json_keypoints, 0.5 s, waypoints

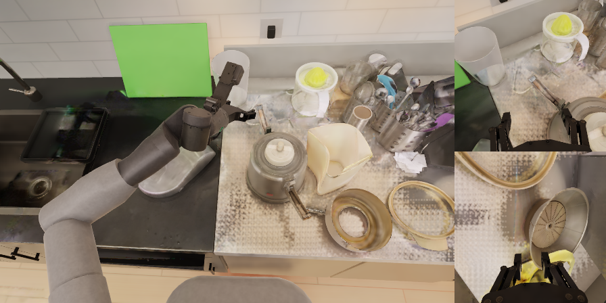R 349 -719 104, 57 -8 -81, 81 -12 58, 28. L 606 37 296, 72 -34 -60, -42 -91 0, 72. Camera 99 3 911, 50 9 -86, 5 -100 -7
{"right": {"points": [280.0, -709.0, 201.6, 329.7, -716.3, 90.1, 368.2, -722.0, 117.8]}, "left": {"points": [519.4, 77.3, 368.0, 587.1, -4.9, 296.1, 625.6, 78.5, 295.7]}}

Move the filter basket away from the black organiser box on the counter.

{"right": {"points": [282.1, -722.4, 196.3, 332.4, -730.7, 85.0, 370.9, -737.3, 113.4]}, "left": {"points": [519.3, 77.0, 368.2, 587.1, -5.1, 296.2, 625.6, 78.5, 295.9]}}
